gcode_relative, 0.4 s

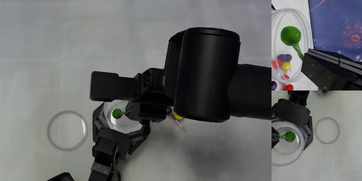R 329 6 138, 2 33 -94, 100 -7 0, 2. L 358 18 51, 91 -37 -18, -37 -93 0, 99. Camera 157 8 862, 29 -1 -96, -5 -100 0

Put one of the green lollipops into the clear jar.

T1 G91 G1 X2.6 Y7.1 Z-45.6 A-11.9 B7.3 C-0.8 S0.0
T2 G91 G1 X0.0 Y0.0 Z0.0 A0.0 B0.0 C0.0 S79.5
